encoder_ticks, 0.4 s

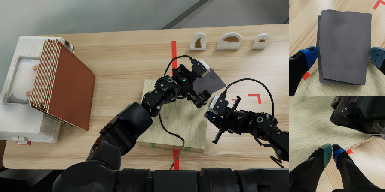R joints 10 54 -48 90 33 25 -9, 260 -113 109, 39 63 -67, 85 -52 0, 0. L joints -41 4 55 40 -30 -18 28, 376 -103 95, 36 -60 -72, -82 -57 7, 83. Camera 1 5 928, 37 10 -92, 2 -99 -11
2165,2660,1499,3072,2419,2335,1941,0,1580,2088,2671,2508,1702,1847,2368,83

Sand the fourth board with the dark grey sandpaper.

2178,2632,1488,3043,2406,2332,1946,0,1531,2100,2740,2455,1657,1820,2328,50
